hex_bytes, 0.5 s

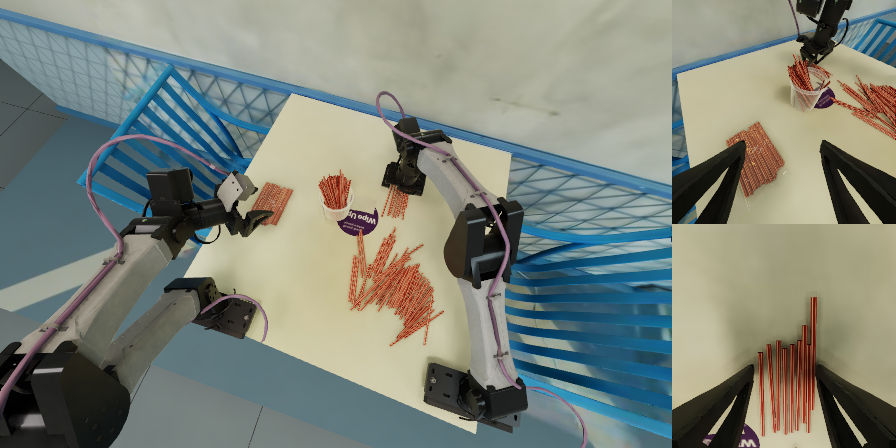R 196 685 397, 4 99 15, 96 0 -30, 63. L -182 550 280, 71 51 48, 57 -2 -82, 74. Camera 699, 0 93 38, 100 0 0

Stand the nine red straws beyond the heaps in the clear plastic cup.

8048038008018077FC7098008008008008008002B2
